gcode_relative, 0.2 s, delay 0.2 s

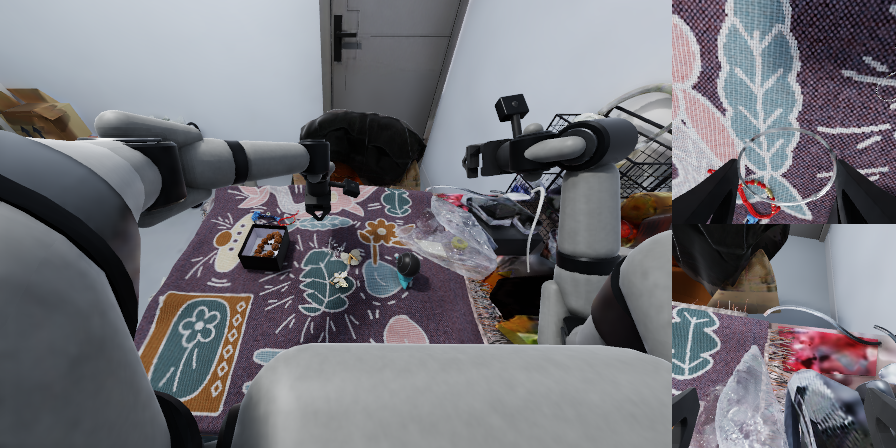R 551 -282 265, 82 -7 -57, 2 -99 16, 89. L 573 110 83, 14 1 -99, -99 -4 -14, 51. Base. Camera 65 58 551, 70 1 -72, 1 -100 0

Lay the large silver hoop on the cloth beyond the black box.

T2 G91 G1 X10.2 Y8.9 Z-16.2 A0.3 B-0.2 C-0.7 S46.3
